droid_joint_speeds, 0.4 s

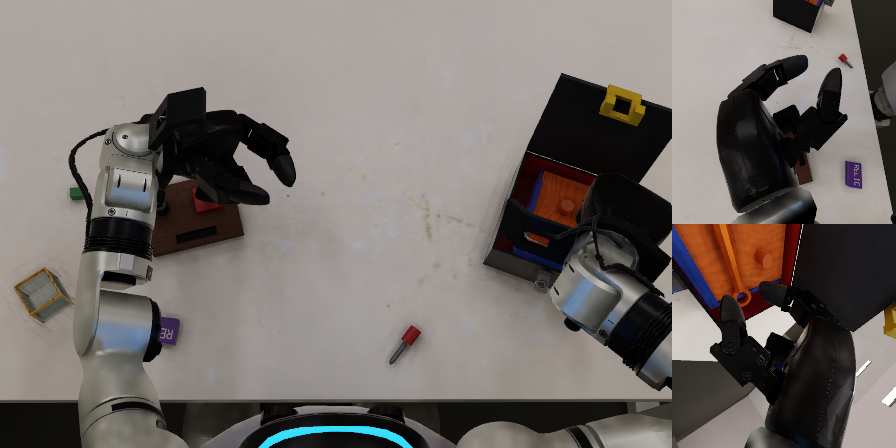R joints -43 -86 62 -29 40 73 -22, 269 -279 76, -1 1 -100, 92 -39 -1, 28, tips 5 68 131, 3 105 127, -40 44 61. L joints -44 24 -13 42 -10 25 -66, 315 53 121, -67 -74 2, -69 63 36, 28, tips -3 -70 130, -3 -103 133, -41 -42 56. Camera 0 -15 874, 34 0 -94, -2 -100 -1

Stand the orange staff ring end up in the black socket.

[0.01, 0.00, -0.01, 0.00, -0.01, 0.00, 0.00, 0.75, 0.000, 0.000, 0.000, 0.000, 0.000, 0.000, 0.000, 0.000, 0.000, 0.00, 0.00, 0.00, 0.00, 0.00, 0.00, 0.00, 0.74, 0.000, 0.000, 0.000, 0.000, 0.000, 0.000, 0.000, 0.000, 0.000]
